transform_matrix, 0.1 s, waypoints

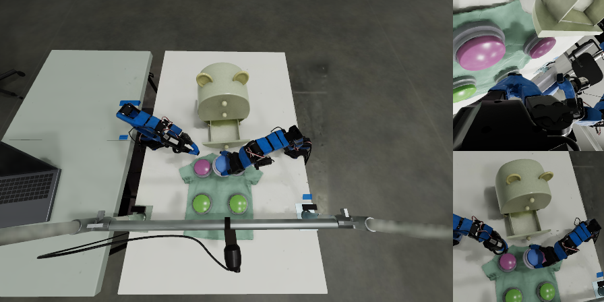R -156 -10 128, -32 60 -73, -95 -23 22, 73. L -80 98 115, -30 -78 -55, 62 -60 50, 0. Camera -275 -21 671, 33 1 -94, 6 -100 1
right matrix: 0.038 -0.947 -0.318 -0.156 -0.766 -0.232 0.599 -0.010 -0.641 0.220 -0.735 0.128; gripper: 0.073
left matrix: 0.721 0.624 -0.302 -0.080 0.189 -0.597 -0.780 0.098 -0.666 0.505 -0.548 0.115; gripper: 0.000

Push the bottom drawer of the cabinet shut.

right matrix: 0.079 -0.927 -0.368 -0.188 -0.730 -0.305 0.612 -0.008 -0.679 0.221 -0.700 0.124; gripper: 0.045
left matrix: 0.720 0.625 -0.302 -0.080 0.189 -0.595 -0.781 0.098 -0.668 0.505 -0.547 0.115
